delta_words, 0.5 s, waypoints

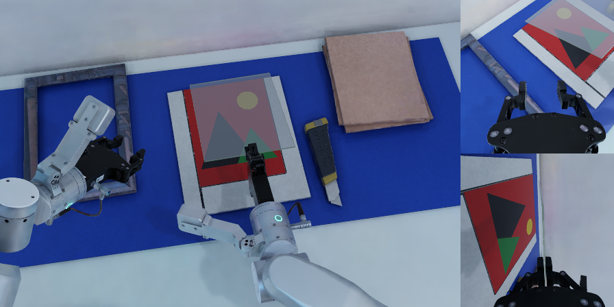R 35 923 479, -17 30 94, -6 -95 30, 2. L -170 879 463, 44 58 69, 84 0 -54, 39. Camera 1013, 0 89 46, 100 0 0

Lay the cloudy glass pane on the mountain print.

R left 12 down 4 near 3 tipaway 0 close 2 L right 0 tipaway 0 open 1
